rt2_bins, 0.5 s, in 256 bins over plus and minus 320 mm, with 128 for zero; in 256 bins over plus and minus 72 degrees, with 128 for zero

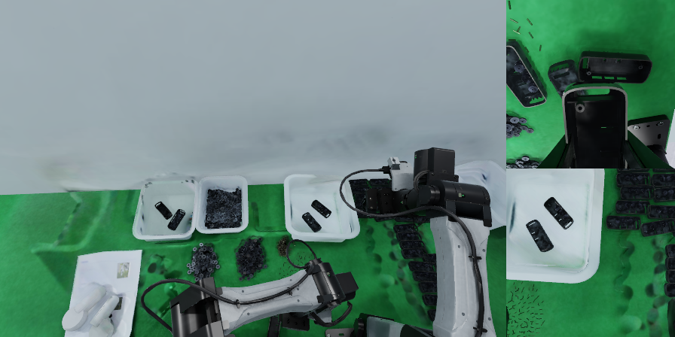R 274 -273 306, 49 1 -87, -1 -100 -1, 98. L 69 -6 122, 1 23 -97, -99 15 2, 29. Camera -55 77 884, 62 -2 -78, -4 -100 -1

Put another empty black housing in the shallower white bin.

0 128 128 128 128 128 128 0 128 128 128 128 128 128 255
